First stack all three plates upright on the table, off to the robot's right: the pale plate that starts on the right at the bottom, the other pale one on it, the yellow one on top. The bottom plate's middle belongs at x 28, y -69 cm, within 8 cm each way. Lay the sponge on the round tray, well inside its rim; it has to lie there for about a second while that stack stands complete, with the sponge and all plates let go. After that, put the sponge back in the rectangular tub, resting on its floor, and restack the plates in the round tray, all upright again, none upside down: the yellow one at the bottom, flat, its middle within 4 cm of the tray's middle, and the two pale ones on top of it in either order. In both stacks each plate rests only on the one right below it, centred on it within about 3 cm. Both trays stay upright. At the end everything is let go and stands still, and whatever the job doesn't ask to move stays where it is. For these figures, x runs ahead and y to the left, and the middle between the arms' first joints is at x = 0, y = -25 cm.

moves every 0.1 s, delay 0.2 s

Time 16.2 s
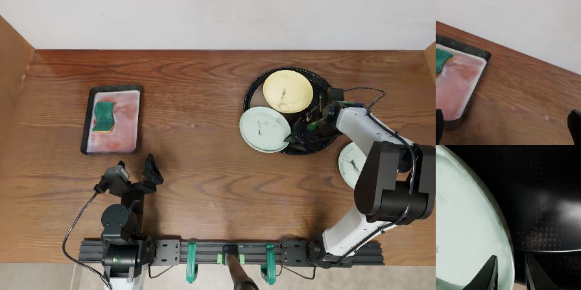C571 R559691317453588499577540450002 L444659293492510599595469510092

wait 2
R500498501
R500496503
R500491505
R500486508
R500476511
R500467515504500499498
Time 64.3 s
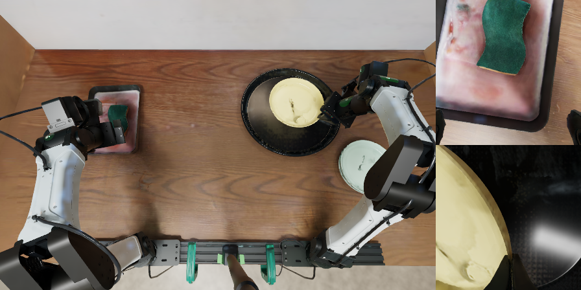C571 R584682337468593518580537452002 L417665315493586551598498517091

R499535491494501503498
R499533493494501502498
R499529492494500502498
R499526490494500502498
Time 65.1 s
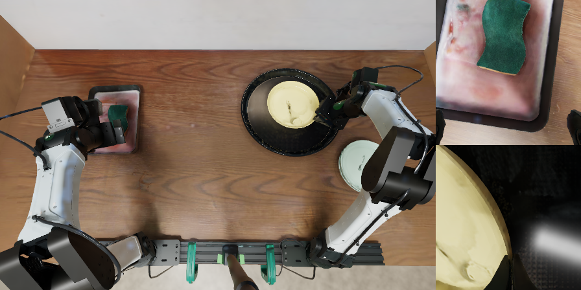C571 R584689338468593518579537451002 L417665315493586551598498517091

R499518491495500502498
R500511494497500501498
R500504498
hold
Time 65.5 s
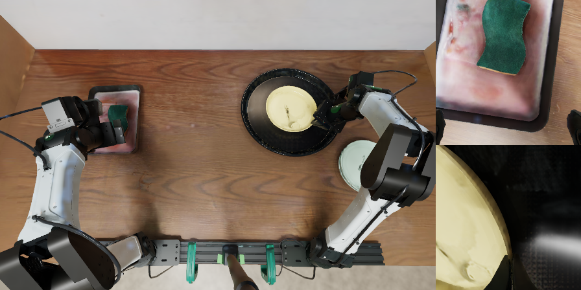C571 R583693336467593514578536449002 L417665315493586551598498517091

hold
hold
R500500499500500500540
R500500499500500500540
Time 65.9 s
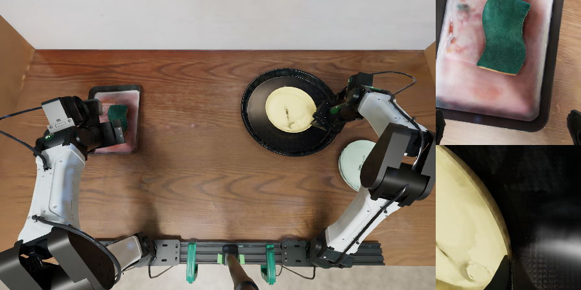C571 R583694336466593514578536449002 L417665315493586551598498517091

R501499500500500500526
R501498501
R503486501
R505473500
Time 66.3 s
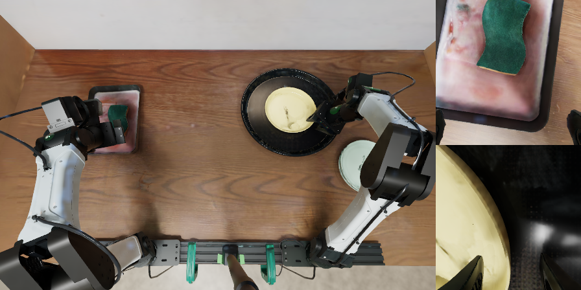C571 R583694335466593513578536449042 L417665315493586551598498517091

R513452497
R522432498506500498500
R536434485509505497500
R545443473510508496500
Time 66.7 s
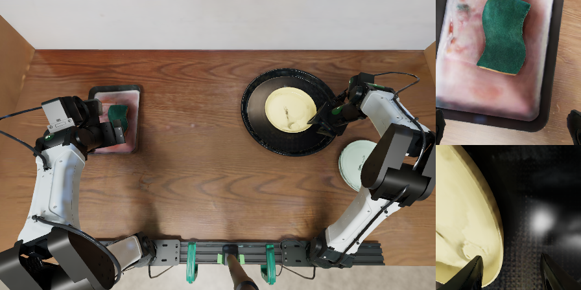C571 R584688330464593506577533446042 L417665315493586551598498517091

R549462456506510496500
R547481444502510497500
R545491441501510498500
R545491440501509498500
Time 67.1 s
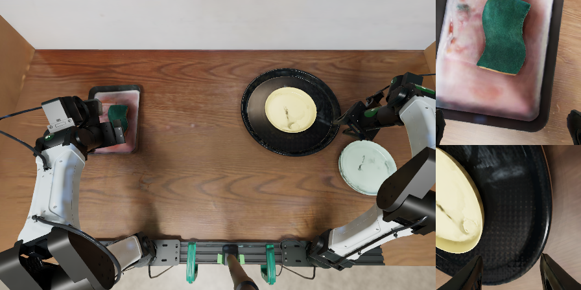C571 R598675321467593517572536440042 L417665315493586551598498517091

R545491441501509497500
R544492442501509497500
R543496442501508496500
R544500441501508496500
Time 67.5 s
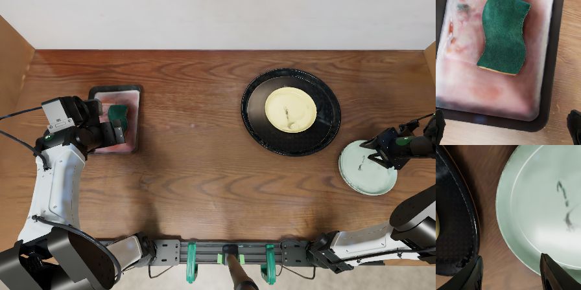C571 R616675299470593521560535428042 L417665315493586551598498517091

R541503444500506496500
R539506446500505496500
R529507458499503497500
R520510466498501499500
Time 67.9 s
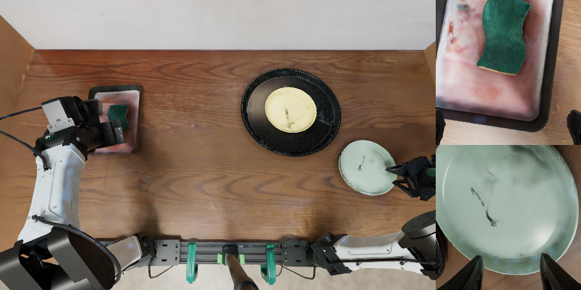C571 R629676283475593526551535422042 L417665315493586551598498517091

R509509480
R503506490498498500500
R500502495
R500501495
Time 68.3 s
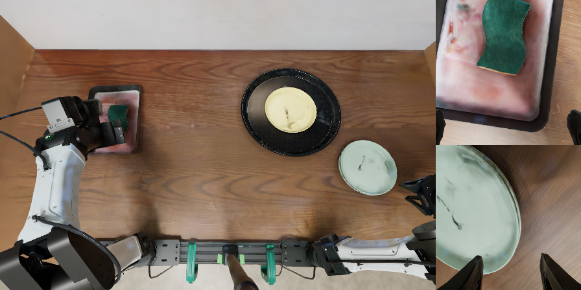C571 R636679274477593527549535420042 L417665315493586551598498517091

R500501495
R500501495
R500501496
R499501497
